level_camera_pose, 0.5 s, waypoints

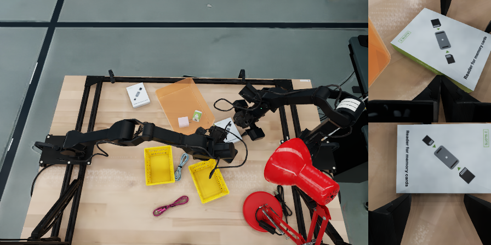R 241 1003 453, -37 92 -14, -36 -1 93, 61. L 151 1008 395, 42 72 55, 80 -1 -59, 0. Camera 1023, 0 90 43, 100 0 0
R560751363463592486464499593061 L538752349542572555580499441000

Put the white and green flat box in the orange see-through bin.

R560751363463592486464499593062 L538752349542572555580499440000
